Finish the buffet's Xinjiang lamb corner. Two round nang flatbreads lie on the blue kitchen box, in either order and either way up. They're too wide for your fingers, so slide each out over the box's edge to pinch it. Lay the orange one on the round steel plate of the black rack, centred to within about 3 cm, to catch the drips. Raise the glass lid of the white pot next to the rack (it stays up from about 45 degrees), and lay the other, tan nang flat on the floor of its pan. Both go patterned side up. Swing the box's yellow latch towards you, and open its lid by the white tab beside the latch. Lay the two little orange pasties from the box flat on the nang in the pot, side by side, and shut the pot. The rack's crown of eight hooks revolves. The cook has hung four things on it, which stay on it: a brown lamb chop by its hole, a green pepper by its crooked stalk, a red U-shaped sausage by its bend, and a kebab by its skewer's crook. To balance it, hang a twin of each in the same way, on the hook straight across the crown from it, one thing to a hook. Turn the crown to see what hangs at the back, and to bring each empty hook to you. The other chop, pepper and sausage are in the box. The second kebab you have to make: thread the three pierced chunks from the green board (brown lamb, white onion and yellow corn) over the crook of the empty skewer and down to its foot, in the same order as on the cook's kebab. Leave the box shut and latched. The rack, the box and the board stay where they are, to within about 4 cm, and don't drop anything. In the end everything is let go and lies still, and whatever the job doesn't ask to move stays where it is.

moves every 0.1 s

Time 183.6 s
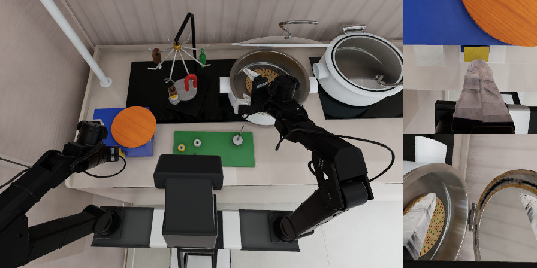C568 R531655361452538579489408538090 L421673306499590544600500503000

R470500486505490503500
R470502485504490504500
R467502484505488505500
R470505485504489503500
R470509485503489503500
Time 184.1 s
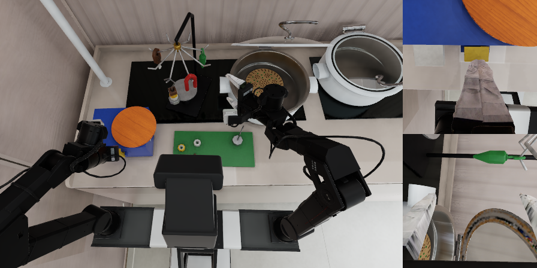C568 R516652354435525572491404525090 L421673306499590544600500503000

R466510483504488503500
R468511484504489503500
R468514484503488503500
R467515483503488503500
R467517483502488502500
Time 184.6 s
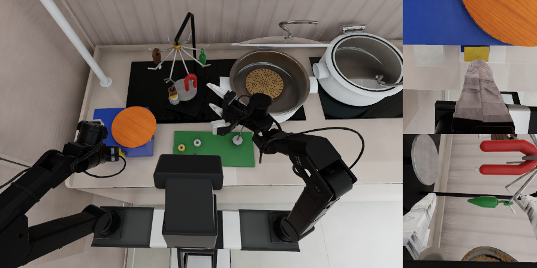C568 R501654347421514560493401515090 L421673306499590544600500503000

R467519483502488502500
R468520483503488502500
R467523482502488501500
R468525482501488501500
R468525482502488501500
